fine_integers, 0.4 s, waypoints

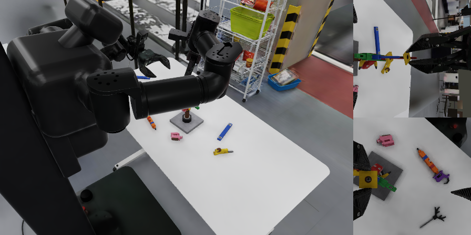R 460 40 254, -16 19 -97, 77 63 -1, 27. L 435 165 220, 17 -94 -29, -98 -18 0, 94. Camera -163 -689 924, 45 57 -69, 79 -61 1
45998,4004,25372,-12486,-26284,-1472,2722,43450,16458,21992,15706,-13138,11711,9360

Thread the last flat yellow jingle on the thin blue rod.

45988,3967,24571,-12477,-26284,-1469,4,43454,16471,21965,15718,-13148,11712,9322
